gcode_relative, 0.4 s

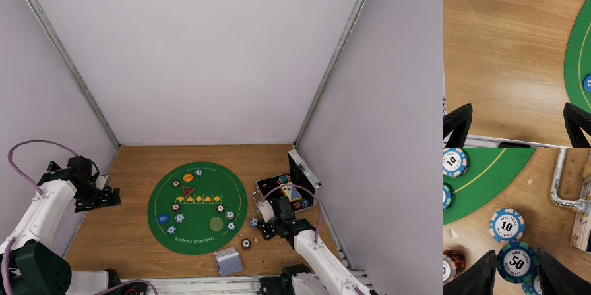R 211 -243 53, 39 23 -89, 46 -89 -3, 39. L 267 384 159, 16 3 -99, 17 -98 0, 88. Camera -64 -50 817, 69 -3 -72, -3 -100 1

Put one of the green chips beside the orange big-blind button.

T1 G91 G1 X30.3 Y37.7 Z-2.7 A0.1 B0.1 C-0.1 S35.5
